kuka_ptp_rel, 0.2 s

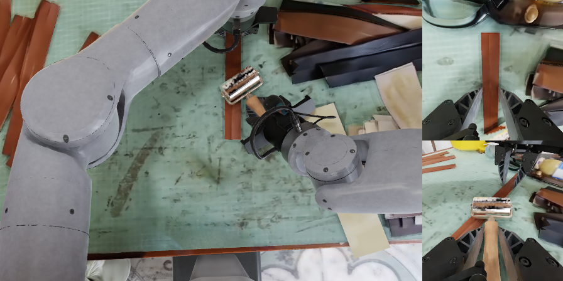R joints 1 -40 -51 -127 91 -8 -40, 357 -75 18, 60 38 -70, 54 -84 0, 22. L joints 14 -92 5 -44 -161 44 72, 491 -42 13, 0 1 -100, -4 -100 -1, 29. Camera 155 12 909, 15 -1 -99, -4 -100 0

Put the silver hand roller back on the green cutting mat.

R: PTP_REL {A1 1.66, A2 0.64, A3 0.57, A4 -1.09, A5 1.43, A6 1.56, A7 0.09}
R: GRIP(0.0)
L: GRIP(14.8)
